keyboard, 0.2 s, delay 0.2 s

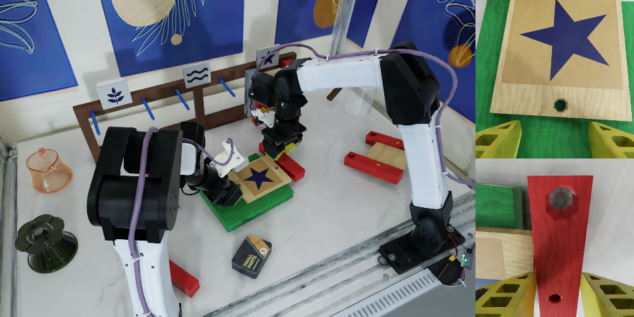R 121 640 664, -1 100 3, 79 0 61, 33. L -15 654 553, 53 77 36, 56 0 -83, 51. Camera 693, 0 70 71, 100 0 0

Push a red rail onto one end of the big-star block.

R> x33 L> d4 w3 x1
